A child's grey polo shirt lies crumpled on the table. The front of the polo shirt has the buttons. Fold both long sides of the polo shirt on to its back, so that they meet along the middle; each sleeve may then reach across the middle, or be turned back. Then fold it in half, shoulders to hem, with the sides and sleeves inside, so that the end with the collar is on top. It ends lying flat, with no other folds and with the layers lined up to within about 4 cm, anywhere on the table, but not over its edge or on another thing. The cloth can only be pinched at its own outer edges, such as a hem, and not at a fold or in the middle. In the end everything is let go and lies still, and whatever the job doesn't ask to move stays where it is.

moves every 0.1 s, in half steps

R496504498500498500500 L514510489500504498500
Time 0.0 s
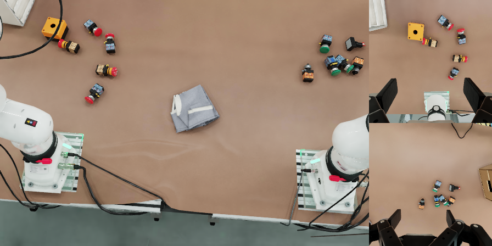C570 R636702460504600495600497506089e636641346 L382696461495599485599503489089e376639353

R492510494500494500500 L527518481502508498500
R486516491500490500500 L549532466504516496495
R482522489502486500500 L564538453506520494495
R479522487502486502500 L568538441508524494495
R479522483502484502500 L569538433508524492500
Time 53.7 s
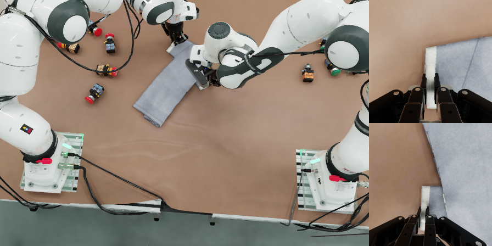C570 R527804405500600500444500583011e603659362 L490804454500600499575500434012e412674388

R508478496 L498416504
R512470494 L498394504
R514466493 L500398502
R541460484 L491410512
R567454475 L481424521
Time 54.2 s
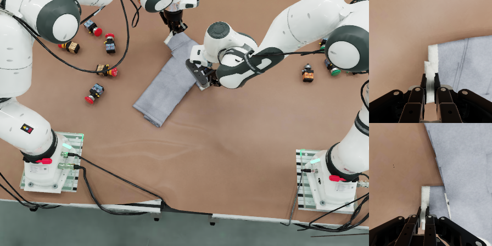C570 R528804405501600500444501583011e603658362 L488789456498600501575503434012e410668384

R577452473 L481444523496502494490
R591458466 L479484529496502494490
R597466462 L481518531494502492490
R587474462502498506490 L487534525494502492490
R573480465502498506490 L497556524494502492490
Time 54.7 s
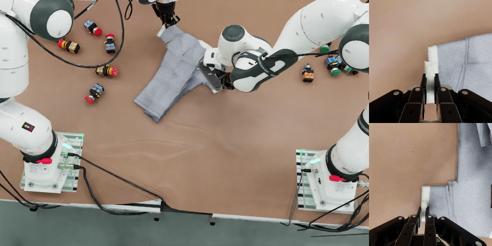C570 R542804400503600499445503583011e609653358 L480786462496600501575504435012e406666385

R555482474502500506490 L507568522496502492490
R543482480502500506490 L517572521498502490490
R533480487502498506490 L521562521498502490490
R530482489502498506490 L523552521500502492490
R528484491502498506490 L525542523500502492490
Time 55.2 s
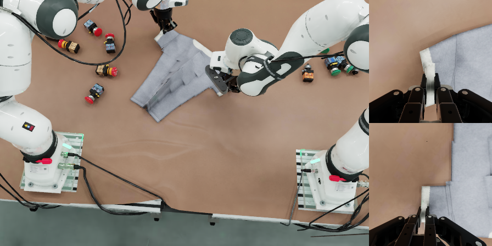C570 R546804398502600499445502584011e611651357 L478796462497600499576502435012e407670388

R528484491 L525534525502502492490
R528486491 L527530525502502492490
R528486491 L525530525502504492490
R528488491 L525526525502504494490
R530488491 L527528525502504494490
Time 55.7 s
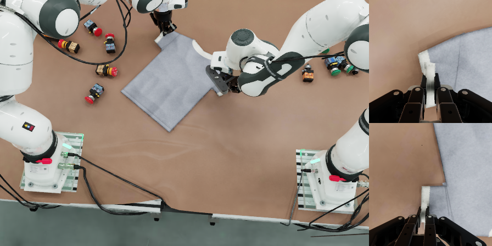C570 R546805398501600499445501584011e611651357 L477800463497600499576501435012e407672390

R530490491 L527528525502502494490
R530490489 L527528525502502494490
R530490489 L527524523502502494490
R530490489 L527518523504504494490
R530490491 L527514523504504494490
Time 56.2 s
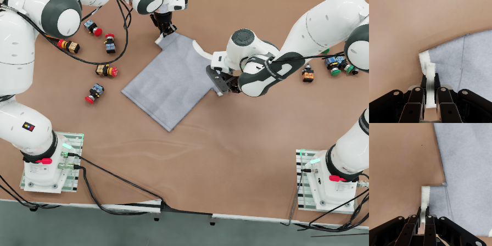C570 R546805398500600499445501584011e611651356 L477802463497600498576501435012e408674391

R530490491 L527512523504504494490
R530490491 L525510523504504494490
R522490491 L525510521504504494490
R510490494 L523512519
R498490498 L516510511
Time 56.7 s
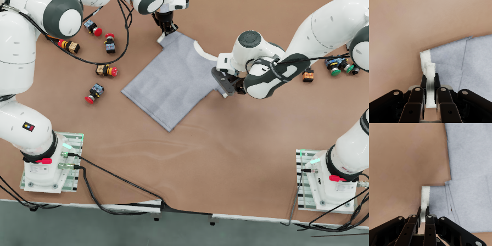C570 R551804396501600499444501583011e613649355 L480803465499600500575500434012e408675391

R490492502 L510506508
R486492505 L504502504
R486496503
R488498502 L498494498
R490498502 L498496498
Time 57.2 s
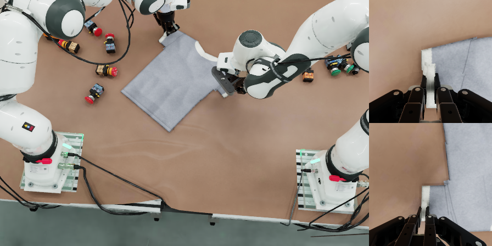C570 R551803396500600500445500583011e613649354 L481804466500600500575500433012e409677392

R492500502 L496496496
R494500504 L496496496
R494500504 L496496496
R496502502 L496496496
L498496496
